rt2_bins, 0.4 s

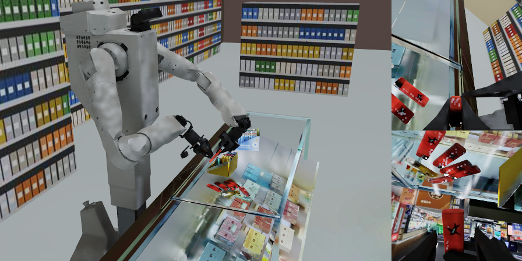R 438 -12 140, 76 -2 -65, -11 98 -16, 40. L 476 -7 157, -32 -87 -38, -79 2 62, 10. Camera 962 -1655 891, -32 88 -34, 94 34 0

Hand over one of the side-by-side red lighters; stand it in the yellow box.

0 122 109 129 141 169 107 142 127 143 138 134 117 141 255
